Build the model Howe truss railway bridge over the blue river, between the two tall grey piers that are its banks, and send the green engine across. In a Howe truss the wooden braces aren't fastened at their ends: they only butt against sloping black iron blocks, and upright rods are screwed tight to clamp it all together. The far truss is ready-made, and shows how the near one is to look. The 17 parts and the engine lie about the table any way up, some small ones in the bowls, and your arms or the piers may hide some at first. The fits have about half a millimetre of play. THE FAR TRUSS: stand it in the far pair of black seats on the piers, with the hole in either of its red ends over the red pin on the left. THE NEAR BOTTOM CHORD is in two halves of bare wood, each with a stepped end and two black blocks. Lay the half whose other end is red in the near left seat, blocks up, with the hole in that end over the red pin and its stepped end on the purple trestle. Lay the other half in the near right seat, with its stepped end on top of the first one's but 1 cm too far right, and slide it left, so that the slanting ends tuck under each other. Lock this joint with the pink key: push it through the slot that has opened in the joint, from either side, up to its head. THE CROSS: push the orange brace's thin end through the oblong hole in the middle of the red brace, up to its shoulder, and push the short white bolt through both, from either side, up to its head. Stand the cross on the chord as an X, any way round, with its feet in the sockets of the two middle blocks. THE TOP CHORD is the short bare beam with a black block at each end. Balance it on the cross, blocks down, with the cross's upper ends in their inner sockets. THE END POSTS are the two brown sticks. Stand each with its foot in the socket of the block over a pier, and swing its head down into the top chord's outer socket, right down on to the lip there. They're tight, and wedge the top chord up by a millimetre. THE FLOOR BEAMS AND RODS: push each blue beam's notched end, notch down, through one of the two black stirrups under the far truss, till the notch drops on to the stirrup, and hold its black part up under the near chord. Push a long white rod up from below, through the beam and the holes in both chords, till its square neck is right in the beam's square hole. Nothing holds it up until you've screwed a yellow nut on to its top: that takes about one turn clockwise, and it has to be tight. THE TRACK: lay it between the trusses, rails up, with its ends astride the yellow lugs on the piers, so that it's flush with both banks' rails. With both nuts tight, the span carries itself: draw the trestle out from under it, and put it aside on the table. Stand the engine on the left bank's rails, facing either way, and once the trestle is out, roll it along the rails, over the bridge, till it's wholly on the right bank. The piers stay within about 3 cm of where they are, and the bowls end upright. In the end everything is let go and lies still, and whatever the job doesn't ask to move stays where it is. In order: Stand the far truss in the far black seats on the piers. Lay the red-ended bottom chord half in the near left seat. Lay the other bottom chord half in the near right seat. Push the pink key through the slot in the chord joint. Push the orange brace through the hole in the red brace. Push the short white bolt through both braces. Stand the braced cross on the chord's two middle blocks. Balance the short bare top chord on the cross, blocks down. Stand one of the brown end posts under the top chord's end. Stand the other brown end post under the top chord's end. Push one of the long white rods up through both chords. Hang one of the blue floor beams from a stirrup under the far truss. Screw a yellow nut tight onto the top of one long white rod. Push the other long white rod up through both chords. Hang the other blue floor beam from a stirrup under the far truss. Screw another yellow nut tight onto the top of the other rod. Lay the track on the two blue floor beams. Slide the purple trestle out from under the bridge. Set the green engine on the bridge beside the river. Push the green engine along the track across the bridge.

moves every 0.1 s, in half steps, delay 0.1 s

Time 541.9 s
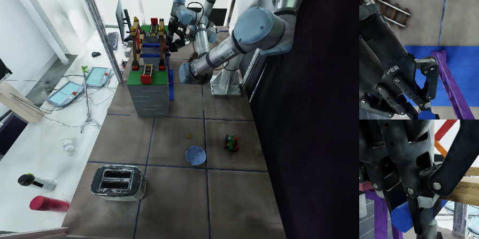C555 R469681547415518451450500587019 L479670547472596501502501400021

hold
hold
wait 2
L500500500500500498514
L500500500500500498511
